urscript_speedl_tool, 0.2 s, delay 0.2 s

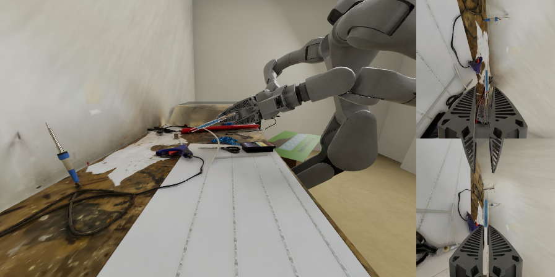R 57 141 821, -87 26 -41, -35 -92 16, 12. L 104 102 660, -72 37 59, -35 -93 15, 46. Camera 327, 0 28 96, 100 1 0

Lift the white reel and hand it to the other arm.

speedl(in_tool([-0.006, 0.002, 0.000, 0.00, 0.00, 0.00]), a=5) # right
rq_move(255) # right
speedl(in_tool([0.000, 0.000, 0.000, 0.00, 0.00, 0.00]), a=5) # left
rq_move(160) # left
